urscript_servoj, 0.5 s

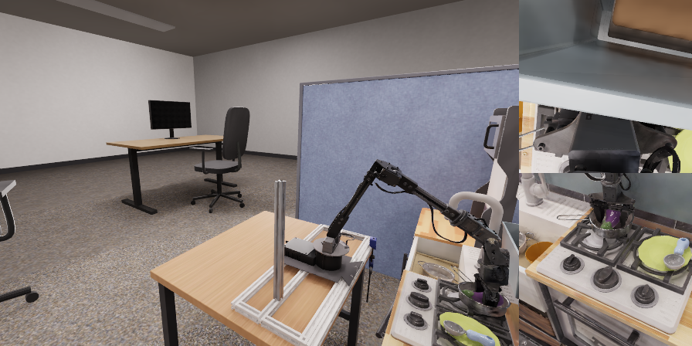R joints 7 25 5 2 52 -6, 379 52 40, 12 2 -99, 21 -98 0, 46. Camera 262 -714 477, -59 77 -22, 79 61 0
servoj([0.1254, 0.4423, 0.0910, 0.0309, 0.9108, -0.0973])
rq_move(45)

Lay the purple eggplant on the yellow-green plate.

servoj([0.1251, 0.4423, 0.0974, 0.0317, 0.9072, -0.1042])
rq_move(79)
